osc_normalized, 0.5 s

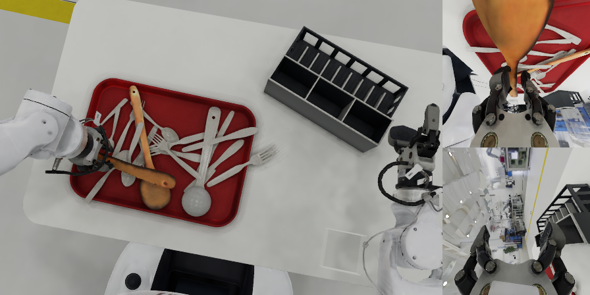R 494 -334 235, 99 4 -11, -10 -1 -99, 109. L 305 270 86, -2 -18 -98, 100 -10 0, 20. Camera 227 -11 998, 16 4 -99, 22 -98 0

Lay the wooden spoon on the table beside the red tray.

[-0.076, 0.339, -0.173, -0.033, 0.286, 0.071, 0.26, 0.035, 0.191, -0.057, -0.002, -0.002, -0.509, 1.00]
